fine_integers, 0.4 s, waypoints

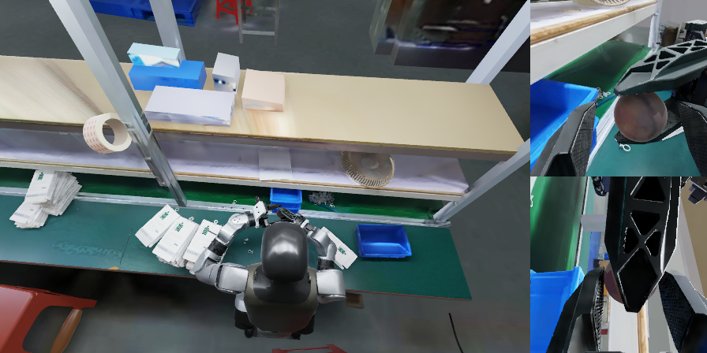R 281 1 198, 58 81 -2, 1 1 100, 35. L 276 -2 201, 34 -93 -9, -94 -35 2, 56. Camera -176 48 1125, 55 2 -83, 6 -100 2
28096,132,19762,6060,18849,18554,3546,27594,-205,20054,15521,-10607,13939,5608

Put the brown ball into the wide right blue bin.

28083,135,19800,6115,18833,18606,2912,27137,771,20254,15539,-10597,13937,5838
